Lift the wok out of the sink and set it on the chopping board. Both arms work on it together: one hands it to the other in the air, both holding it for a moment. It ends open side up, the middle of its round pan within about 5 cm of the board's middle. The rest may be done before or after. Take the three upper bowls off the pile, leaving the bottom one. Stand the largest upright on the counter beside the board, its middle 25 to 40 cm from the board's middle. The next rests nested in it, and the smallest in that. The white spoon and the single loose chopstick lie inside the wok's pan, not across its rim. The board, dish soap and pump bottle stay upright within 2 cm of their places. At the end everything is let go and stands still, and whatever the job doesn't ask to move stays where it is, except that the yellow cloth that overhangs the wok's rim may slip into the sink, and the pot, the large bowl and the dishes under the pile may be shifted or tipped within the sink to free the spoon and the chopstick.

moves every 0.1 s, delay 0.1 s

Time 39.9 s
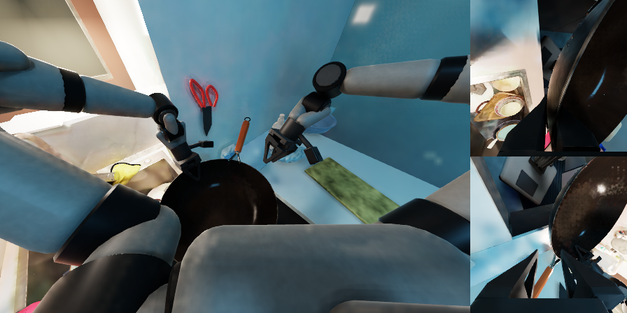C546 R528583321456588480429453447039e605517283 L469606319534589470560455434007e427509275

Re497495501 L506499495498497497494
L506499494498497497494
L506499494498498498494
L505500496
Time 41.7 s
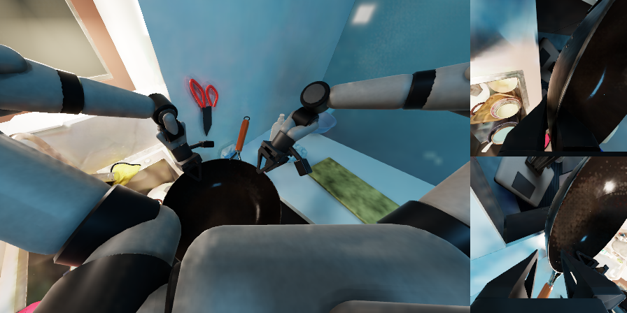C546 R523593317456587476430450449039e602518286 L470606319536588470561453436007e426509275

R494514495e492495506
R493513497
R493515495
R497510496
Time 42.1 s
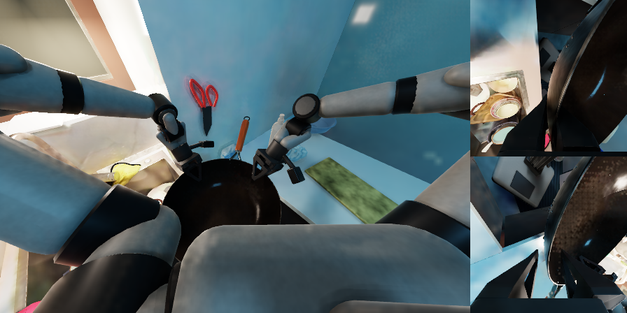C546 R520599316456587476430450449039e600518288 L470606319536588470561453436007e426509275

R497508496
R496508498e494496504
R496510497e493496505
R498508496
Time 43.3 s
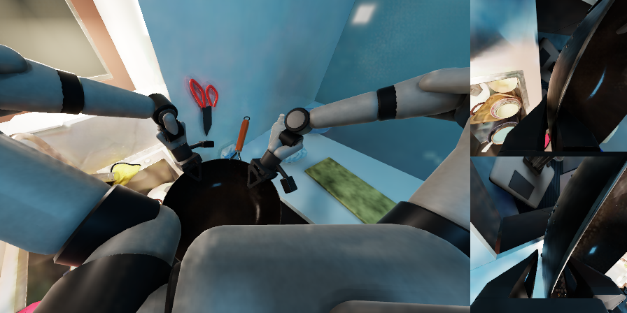C546 R517606313457587476430451449039e596519291 L470606319536588470561453436007e426509275

hold
hold
R500500500499500500460
R500500500499500500460
R501500500500500500476
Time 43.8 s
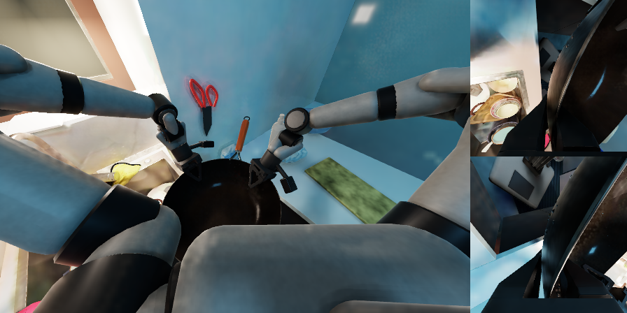C546 R517606313456587476430450449024e596519291 L470606319536588470561453436007e426509275

R497496499499500501494
R497496499499500501494
R497497499499500501494
R497497499
R497497499
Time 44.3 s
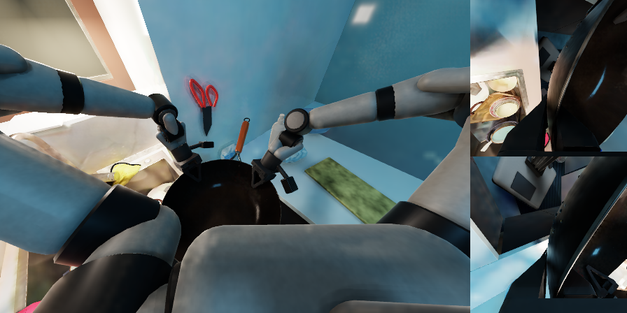C546 R518607313458588476429452449007e596519291 L470606318536588469561453436007e426509275

R497497500
R497497500
R497497499
R497497499
R497497499
R497497499
R497497499 L501500501501500499536
R497497499 L501500501501500499536
R497497499 L496502501501500502527
R497495501 L493504499500500503507
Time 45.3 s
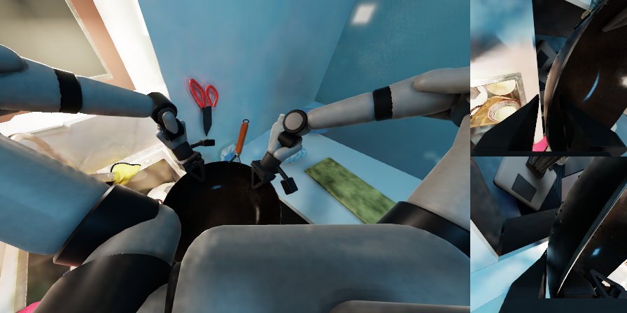C546 R518608313459588475429452448007e595519292 L472604319539587470560451436038e426509274

R498495502 L494504499
R498495501 L496503499
R498496502 L497502500
R499497501 L498501499
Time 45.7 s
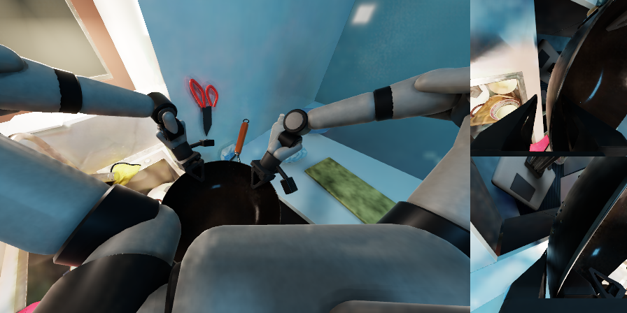C546 R518607313458587475429451449007e595519292 L471604319538588470560452436041e426509274

hold
L498497501
L497494502
L494485505
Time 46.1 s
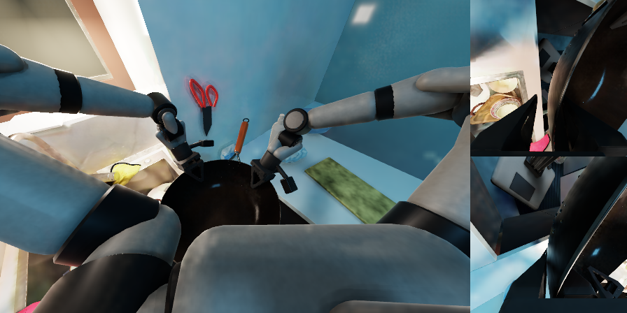C546 R517607313458587475429451449007e596519292 L470605319537588470561453436041e426509274

L492477508
L491472512
L491471511
R507499502500503500494 L490472511
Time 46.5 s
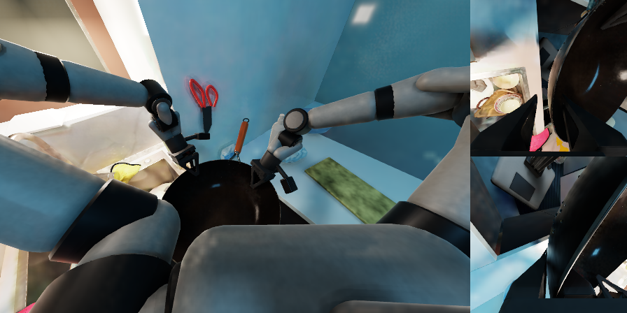C546 R517607313458587475429451449007e596519292 L467598321536588469561453436041e426506273

R513498504500505500494 L490472511
R525497507501508500494 L488476509
R534497508501510499494 L486480507501501500500e499495493
R532498507501508498494 L488485505
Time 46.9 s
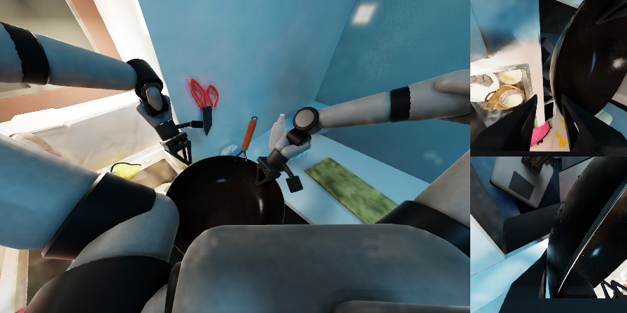C546 R524605315454586478426450456007e601519287 L462588324535588469560453436041e427501270

R530497508502508498494 L486495501500502501500
R533496507501510498494 L481504498499503502500
R534496506501510499494 L483507497499504501500
R534495508502510499494 L484507496499504501500
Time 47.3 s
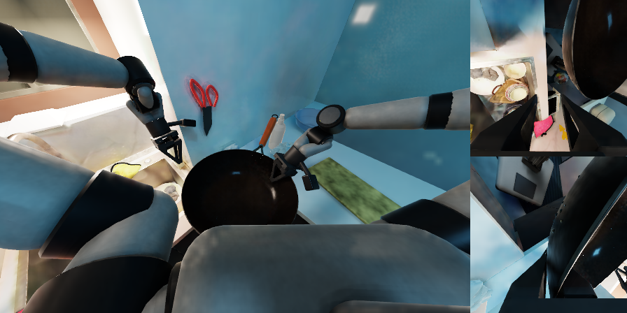C546 R536604318453587485420451466007e611521278 L454588324531589468560455434041e426501268

R534494508501510499494 L483508495499504501500
R533496507501510498494 L484508494499504501500
R533495508501511498494 L485508494498504501500
R535493509501512499494 L484508495499505501500
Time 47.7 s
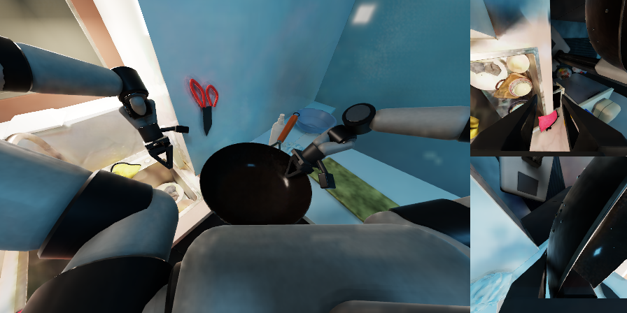C546 R550602321452587493415451479007e619526268 L446592322526590465558456432041e425502267

R531493507501510499494 L484508495499504501500
R531492509502511499494e512529474 L484508495499504501500
R533491509501512499494e511536473 L482509495499505502500
R530493508501512501494 L484509495498504502500
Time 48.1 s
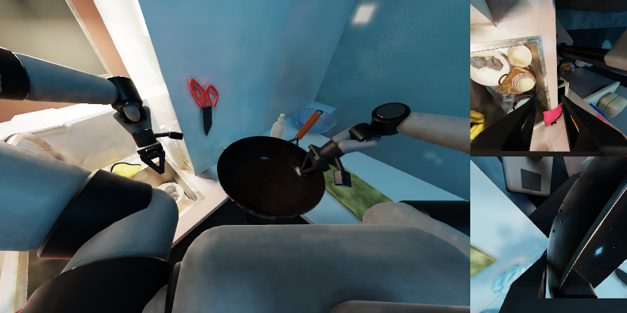C546 R563600324453588501412453492007e624535258 L438596320521590463556458429041e424503267

R529494507501512501494 L484508495498504501500
R532494506500513500494 L480510495499504502500e495506498
R528493506500511499494 L481509495499503502500e495506498
R528493507501511499494 L483509496499503501500
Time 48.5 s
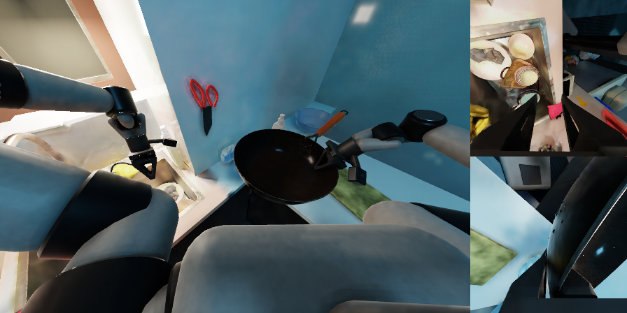C546 R575598326454588508412453506007e626548250 L431599318515591460553459426041e423503267

R530493505501513500494 L479511495498504502500
R526496504500511500494 L482509496499503501500
R527500502500511500494 L482510495498503501500
R531500500500513499494 L478511496499504503500
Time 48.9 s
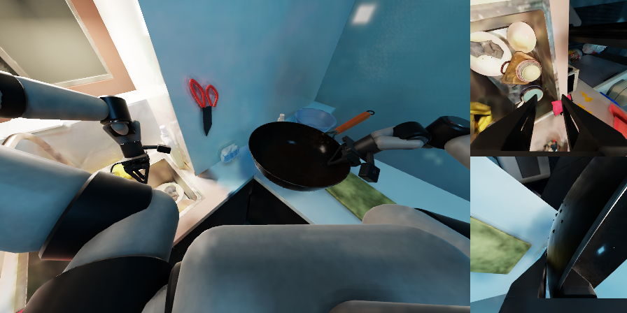C546 R588596329456588518415453522007e625556244 L422604316509590458550459424041e422505267

R525498500500511499494 L482509495499503502500
R526502499500512499494 L482510495499504502500
R528504495500512499494 L477511497499505503500
R523503496500511500494 L481509496499503502500
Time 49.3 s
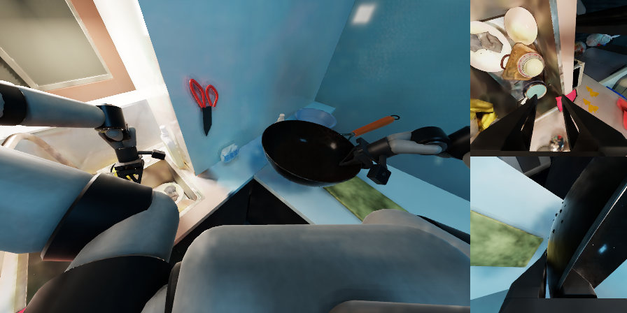C546 R599597329461588526419453536007e623562238 L414609314504590456547460421041e422507267

R525506494499512499494 L482510495499503502500
R527508491500512498494 L478510497500504503500
R524508491500510498494 L479509497499503503500
R525512489499511498494 L482510493499502503500
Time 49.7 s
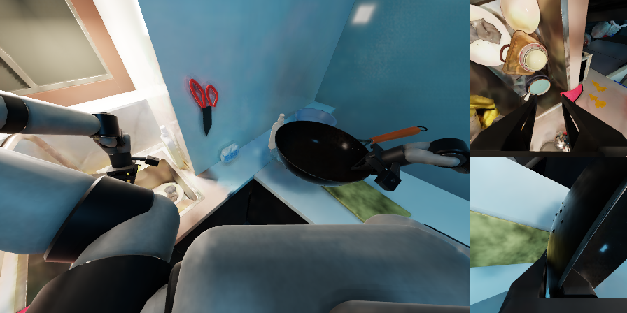C546 R610600326465588532427453550007e621568231 L406613312498589455545460420041e421509267

R525513487500511498494 L480510492499503504500
R523512488500511499494 L481509492500503503500
R523514487500510499494 L483509490500501503500
R523513486501510498494e486519489 L483510488501500504500
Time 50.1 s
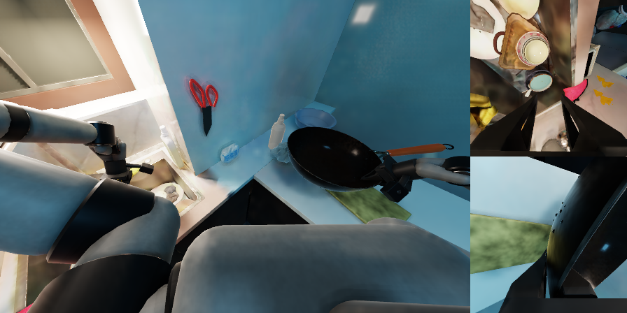C546 R620607320471588536436454561007e616575224 L399617308493588454544461419041e420511268

R520511488501510498494e486518491 L485509489501500504500
R520512488500510498494 L489508485501499504500
R522513487500509498494 L490508482501499505500
R521510489501509498494 L492508482500498504500
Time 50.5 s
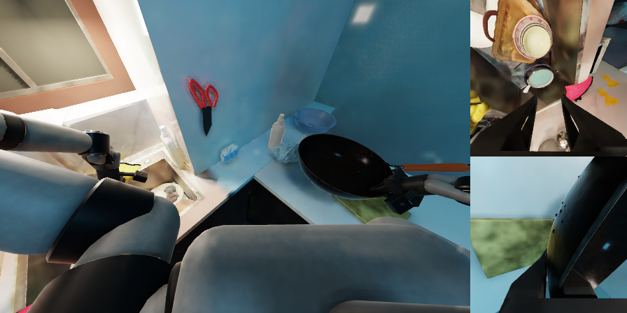C546 R629615313477589540446454571007e611581219 L393622302487588455547465419041e420511267

R520512489501510499494 L493507484502498504500
R518512490501509498494 L493506483503498504500
R517509492501508499494e487514503 L496506483501498503500
R511502498501504498494e492511506 L498502493501499502500
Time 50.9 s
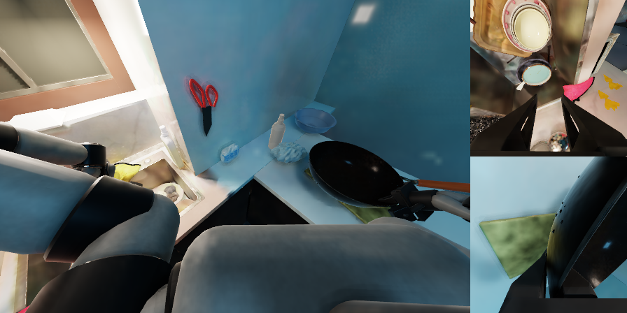C546 R636622307483589543456454577007e606586216 L390625294484588455551469420041e420510266

R508499502501502498494 L498501495502499502500
R506498503501501497494 L498502492501498502500
R508499502501503498494 L499503491501498502500
R507498502501502498494 L500503494
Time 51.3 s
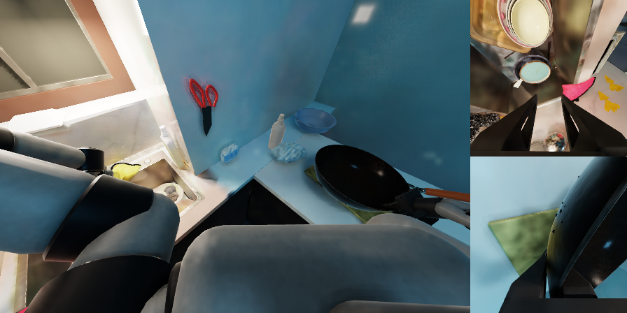C546 R641627304487589544464454581007e602590217 L387626290481588456555473421041e420510265

R506496503501501497494 L501503494
R506494505502501497494 L501502497501499500500
R505493506502501497494 L501502497501499501500
R506493506 L502502496
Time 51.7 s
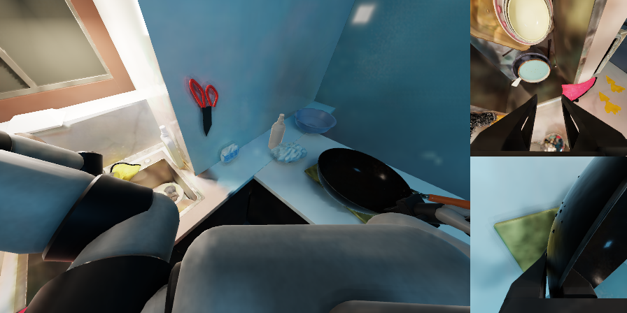C546 R643630302489589544468454583007e600591216 L386627288479588457556474421041e420510265

R506493505501501498494 L502503495
R504492506e500503508 L502502497
R502490508501498497494e500502508 L502501500
R502489508501498497494 L503500502
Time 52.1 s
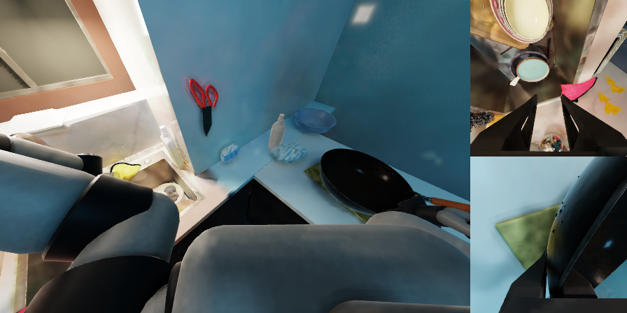C546 R645631301489589545472454584007e599593217 L386628286479588457556475421041e420510264

R501489508501497497494 L503500502
R501490507501498497494 L503500502
R501490507500498497494 L503500501
R501490506500498497494 L502500501
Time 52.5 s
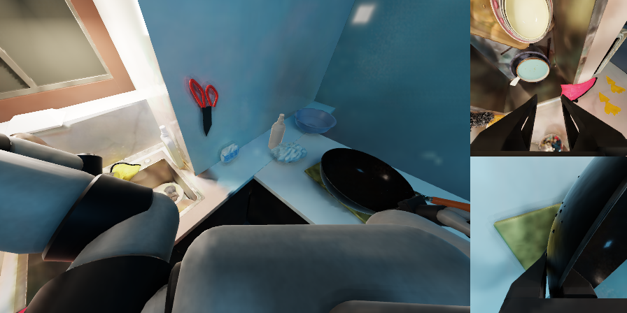C546 R645630301490588546471454584007e599593218 L386628286479588457556475421041e420510264

R500494505 L502500501
R500496503
R500498501
hold
